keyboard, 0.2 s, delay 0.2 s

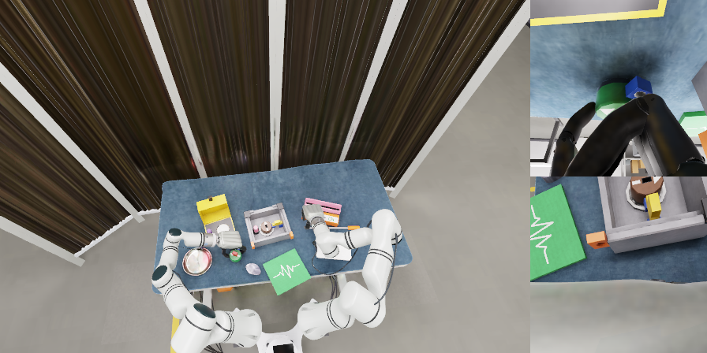R 152 1183 521, -44 89 -16, -10 13 99, 32, tips -18 96 111, -35 122 135, -30 86 77, -42 85 60, -61 80 54. L -173 1267 408, 12 86 -50, 97 1 25, 53, tips 13 87 122, 34 131 144, 31 83 84, 45 84 68, 61 80 58. Camera 1296, -2 83 55, 100 3 0

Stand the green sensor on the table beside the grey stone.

R> a1 f1 w4 i1 q2 l1 L> x12
